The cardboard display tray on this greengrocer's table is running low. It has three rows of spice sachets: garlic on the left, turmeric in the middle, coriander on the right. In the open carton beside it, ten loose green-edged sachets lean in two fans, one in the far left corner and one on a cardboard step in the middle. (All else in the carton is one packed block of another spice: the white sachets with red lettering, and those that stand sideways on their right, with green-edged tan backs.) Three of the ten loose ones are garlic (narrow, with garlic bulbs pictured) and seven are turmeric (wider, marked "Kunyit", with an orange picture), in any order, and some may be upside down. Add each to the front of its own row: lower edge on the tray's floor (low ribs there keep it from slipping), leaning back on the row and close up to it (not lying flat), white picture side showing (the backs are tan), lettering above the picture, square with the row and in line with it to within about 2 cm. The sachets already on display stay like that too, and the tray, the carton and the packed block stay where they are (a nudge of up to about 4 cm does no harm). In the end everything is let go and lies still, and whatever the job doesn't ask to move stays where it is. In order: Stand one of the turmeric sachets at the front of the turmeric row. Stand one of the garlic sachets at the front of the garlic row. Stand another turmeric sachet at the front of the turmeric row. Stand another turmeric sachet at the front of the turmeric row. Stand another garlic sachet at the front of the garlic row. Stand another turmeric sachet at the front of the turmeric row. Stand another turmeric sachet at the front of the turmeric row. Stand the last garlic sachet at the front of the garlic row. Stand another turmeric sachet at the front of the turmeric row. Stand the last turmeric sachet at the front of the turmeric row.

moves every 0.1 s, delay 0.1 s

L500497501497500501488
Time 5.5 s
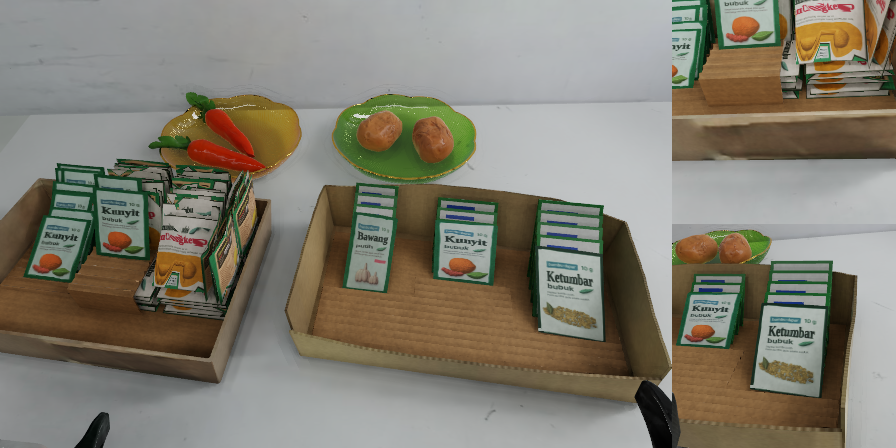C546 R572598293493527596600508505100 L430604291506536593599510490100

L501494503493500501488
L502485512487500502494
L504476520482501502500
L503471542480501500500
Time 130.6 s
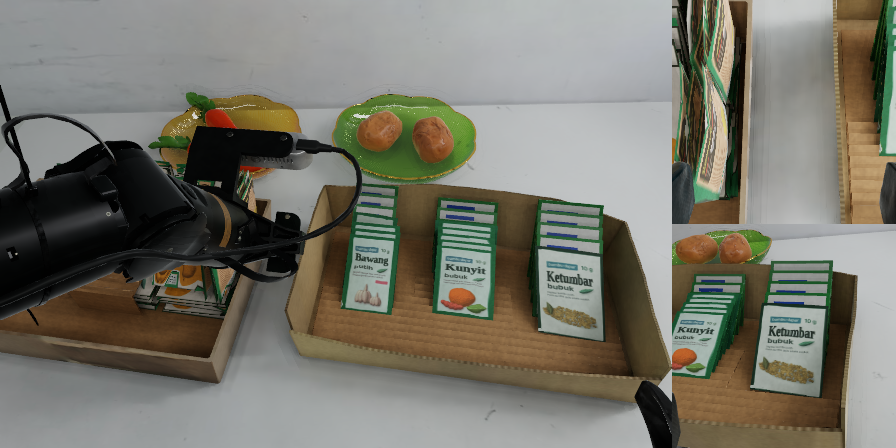C546 R572598293493527596600508505100 L468594333511579560599499484078

L414492510505501499500
L415494512505501500500
L417498519505501500500
L419500525506502500500
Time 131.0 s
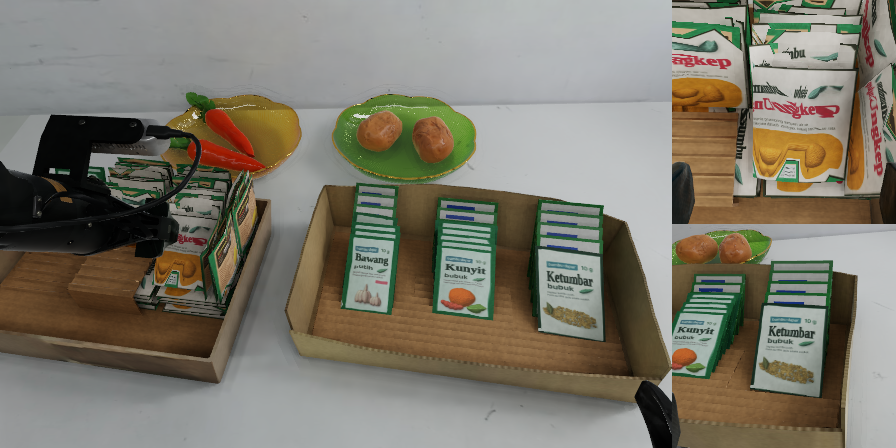C546 R572598293493527596600508505100 L438592336511577563599498485078

L422505536505502500500
L426507543504502500500
L433512549503502499500
L438516552502502499500
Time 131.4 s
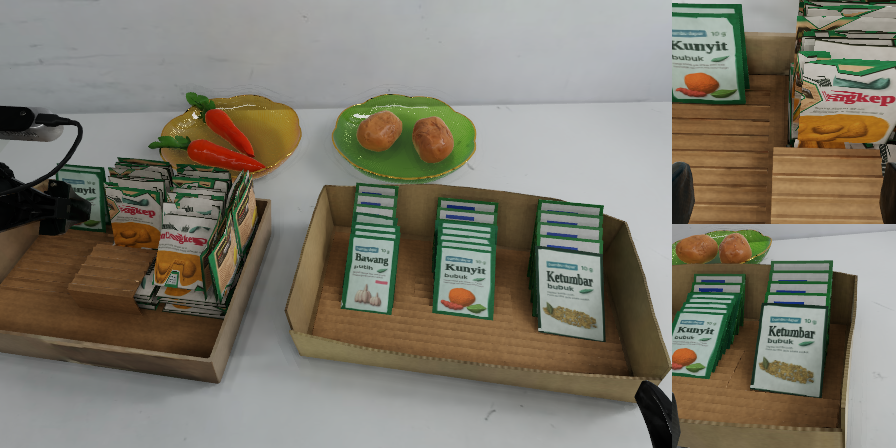C546 R572598293493527596600508505100 L410595348510574566599499486078

L461525552502503499500
L483532551501503498500
L500528539
L507520531
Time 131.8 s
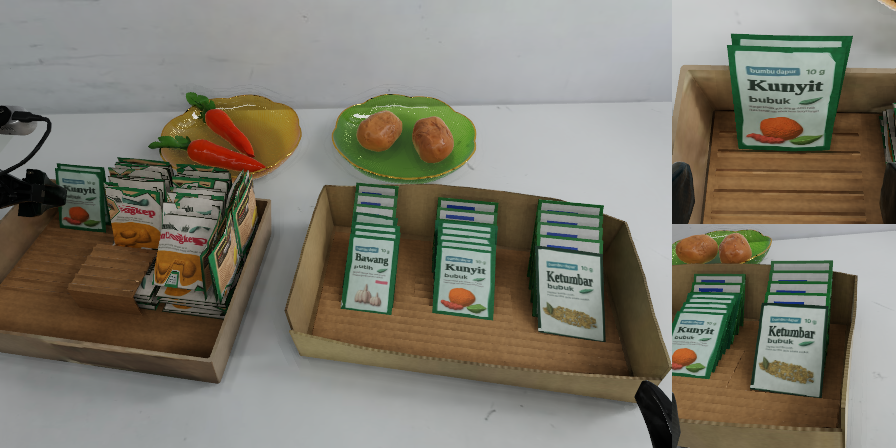C546 R572598293493527596600508505100 L396605364512574567599498485078

L508507519
L506499511
L505496506
L504495505
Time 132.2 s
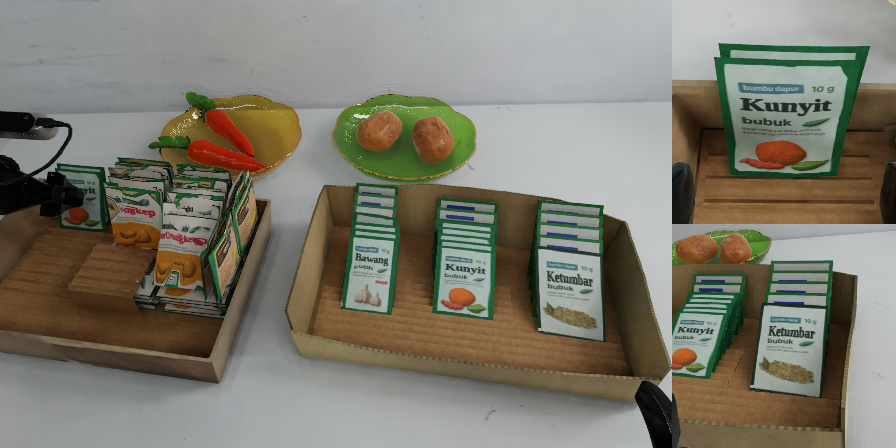C546 R572598293493527596600508505100 L397610369512574566599497485078

L504495505
L504495505
L504496504
L505496504
L505497504
L505497504
L505497504
L505497504
L505497504
L504497503
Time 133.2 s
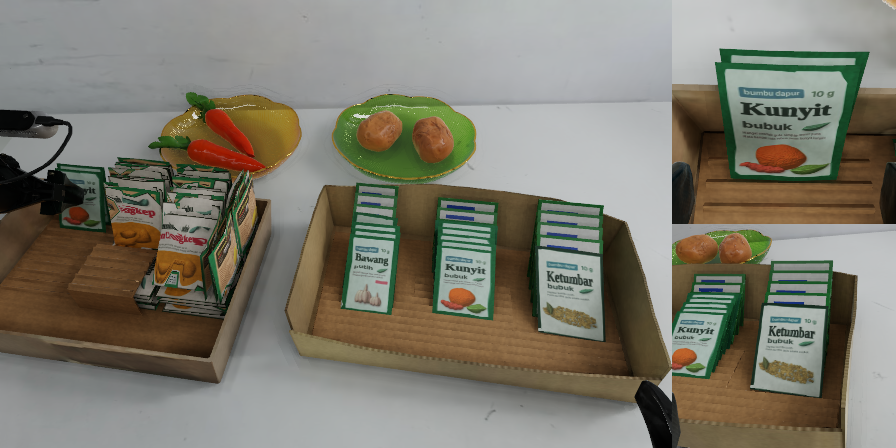C546 R572598293493527596600508505100 L397609370513573567599497485078

L502497502
L501498501
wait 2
L501508506500500501510
L501518511500500502510
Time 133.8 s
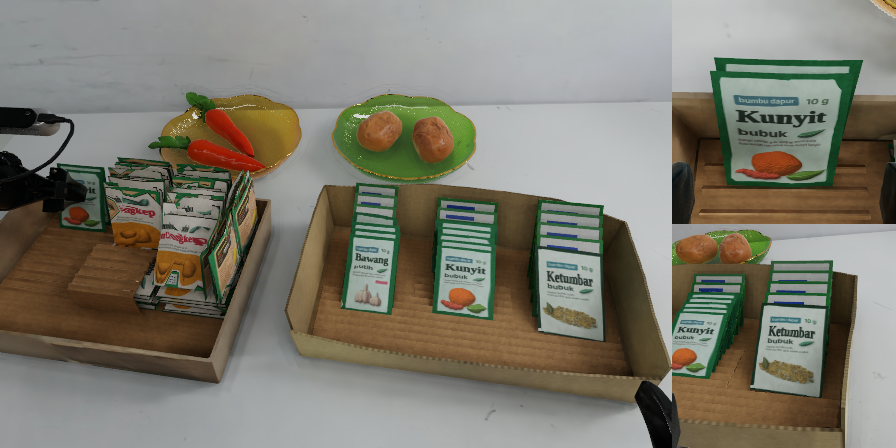C546 R572598293493527596600508505100 L398609371513573567599497484081

L501529517500500502505
L500536520501500502500
L499529517
L499520512
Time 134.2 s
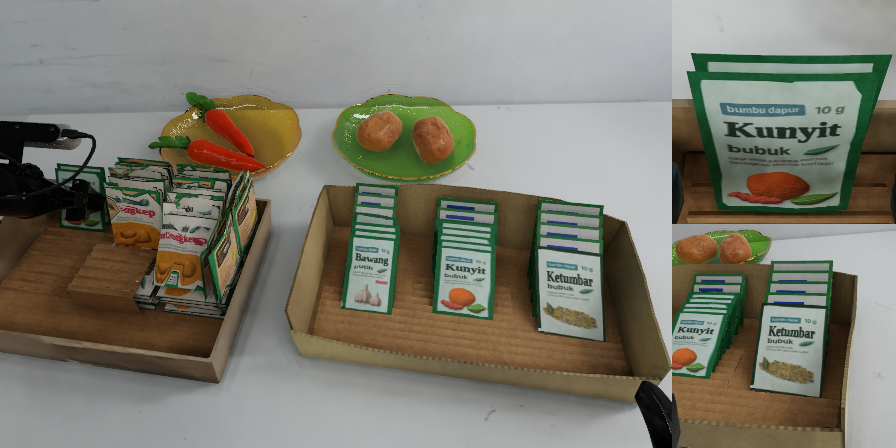C546 R572598293493527596600508505100 L398619376512573567599499484088

L499508507
L499502504
hold
hold
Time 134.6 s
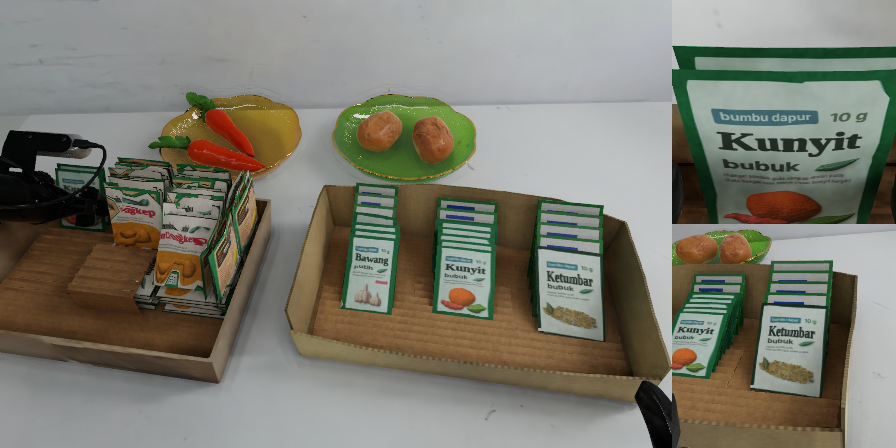C546 R572598293493527596600508505100 L398622378511573568599500484088

hold
hold
L500500500500500500483
L500500500500500500483
L500500500500500500490
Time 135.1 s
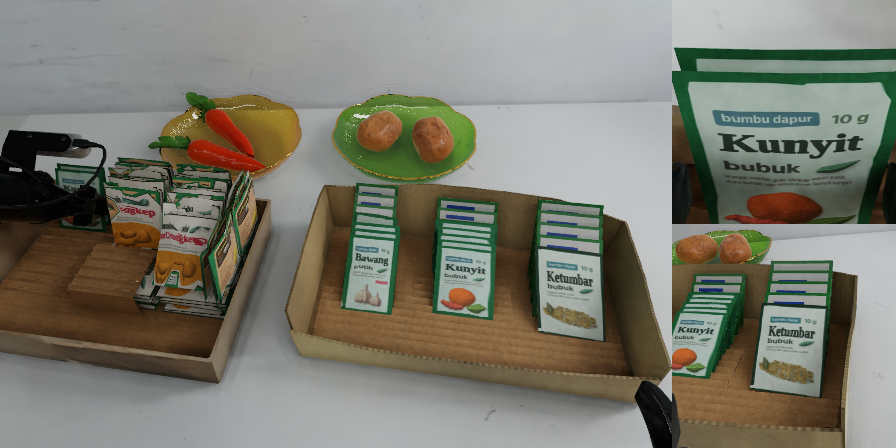C546 R572598293493527596600508505100 L398622378511573568599500484078

L500500500500500500495
L500500500500500500495
L500500500500500500495
L500500500500500500505
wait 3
L500488498
L500477495
L498458483
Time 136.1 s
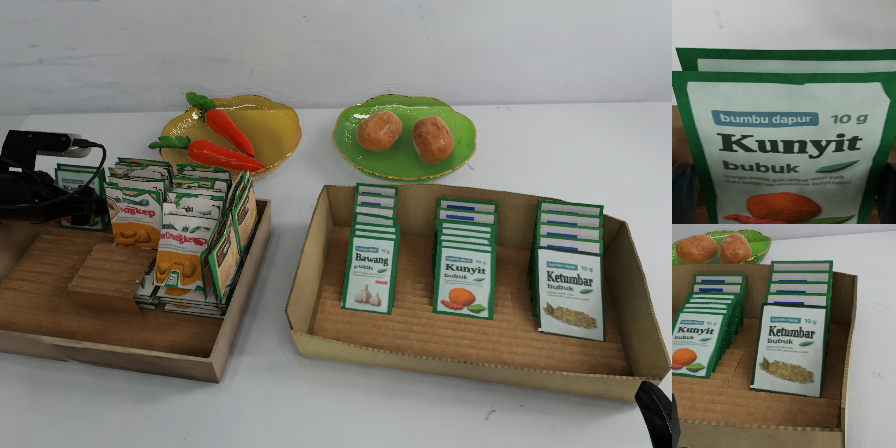C546 R572598293493527596600508505100 L398622378511573568599500484076

L497441471
L509436454499501500500
L519441441497500499500
L541458434495500499500
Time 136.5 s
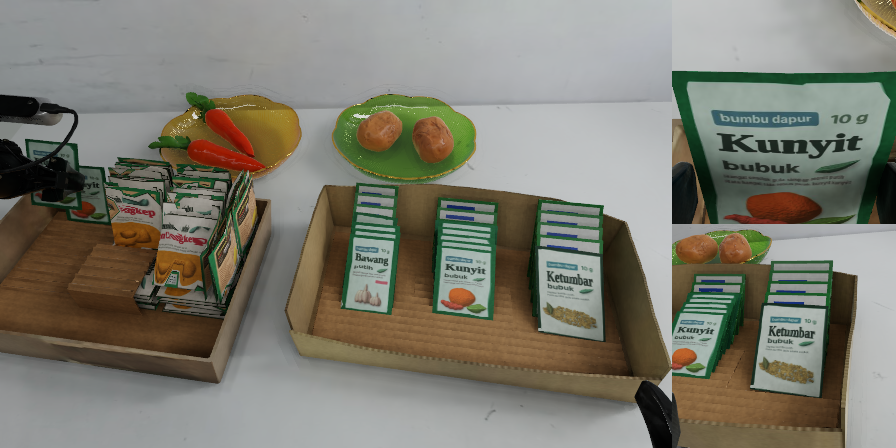C546 R572598293493527596600508505100 L399603370510571569599502484076

L556472433493501498500
L568482435493501499500
L572485437493501499500
L577489445493501499500
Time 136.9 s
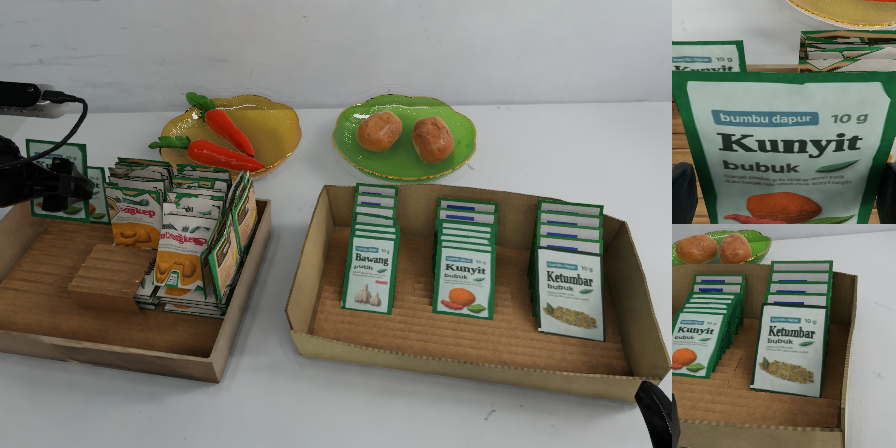C546 R572598293493527596600508505100 L417590350511574566599500483076

L579493453492500499500
L583499465491499500500
L583503473491498500500
L583508481492498501500
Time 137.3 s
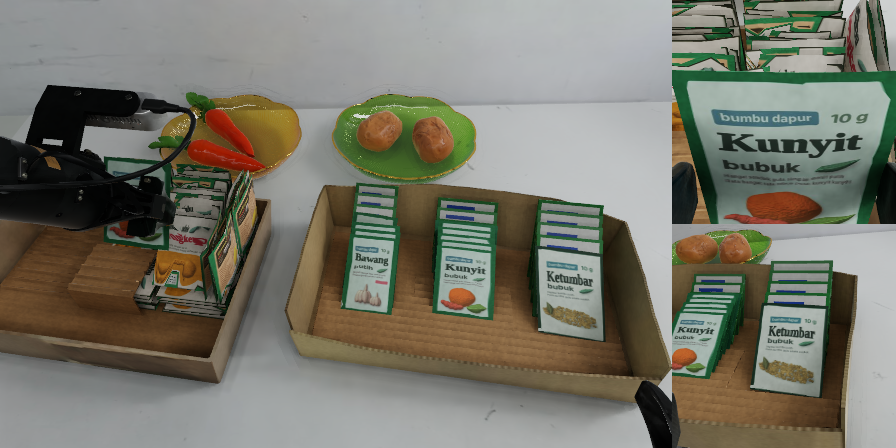C546 R572598293493527596600508505100 L446587336514579559598498480076

L582509488494497501500
L583515492494497501500
L583519494495497502500
L582521496496498502500
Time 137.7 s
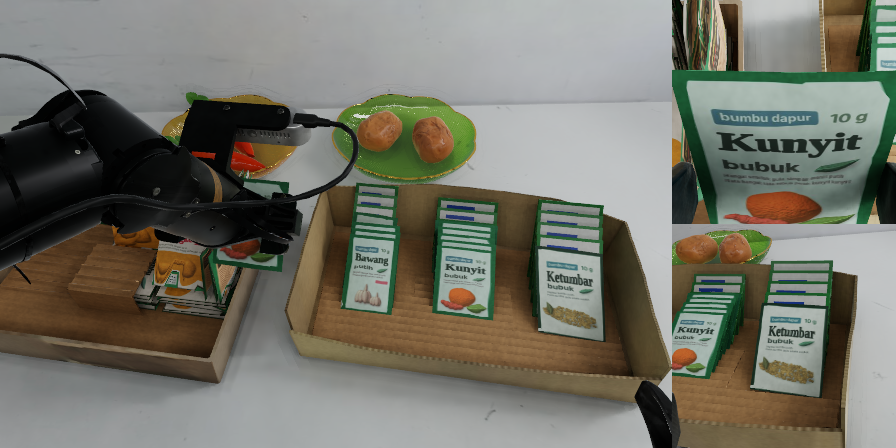C546 R572598293493527596600508505100 L476591332514583553598497480075

L582522497496498502500
L582522498496498502500
L583522498496498503500
L579524499496498503500
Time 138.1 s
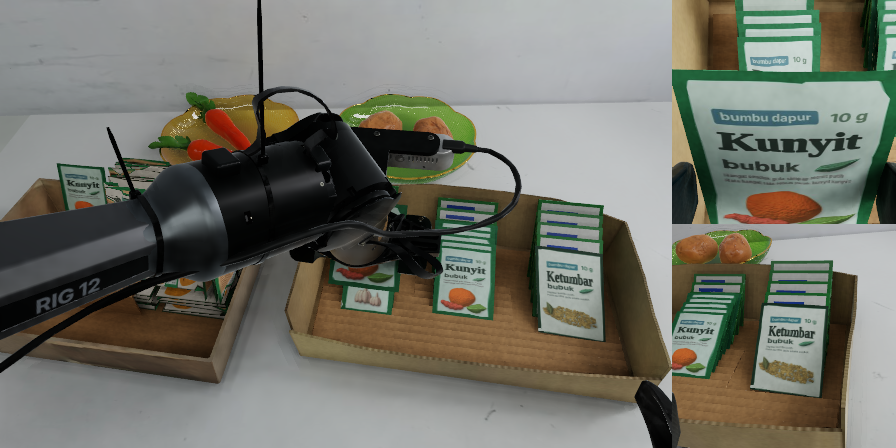C546 R572598293493527596600508505100 L506598331513586549598496480075

L575526501496498503500
L555535510497498503500
L537542518498498503500
L517544521499498502500
